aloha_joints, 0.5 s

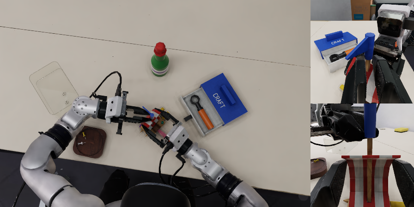R joints -28 -38 59 -2 36 -23 3, 272 43 86, 52 85 7, 85 -52 0, 55. L joints -46 60 -59 12 -65 -21 -61, 269 51 124, 2 -99 -12, -100 -2 -1, 9. Camera 88 7 970, 25 3 -97, 14 -99 0
[-0.796, 1.044, -1.029, 0.217, -1.130, -0.372, -1.068, 0.11, -0.492, -0.655, 1.033, -0.029, 0.629, -0.403, 0.060, 0.67]

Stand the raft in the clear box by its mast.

[-0.788, 0.994, -1.041, 0.291, -1.112, -0.406, -1.103, 0.00, -0.491, -0.654, 1.034, -0.027, 0.627, -0.403, 0.060, 0.18]
